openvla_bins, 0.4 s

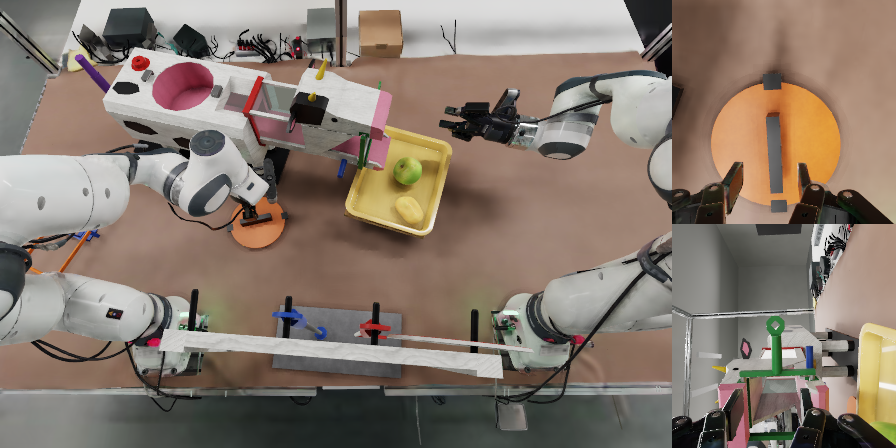R 302 -291 920, -97 -23 10, 2 36 93, 47. L -248 -46 1003, 1 35 94, 20 92 -35, 46. Camera 1040, -2 -35 -94

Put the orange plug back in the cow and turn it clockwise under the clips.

128 128 128 128 128 128 141 128 130 134 128 129 128 138
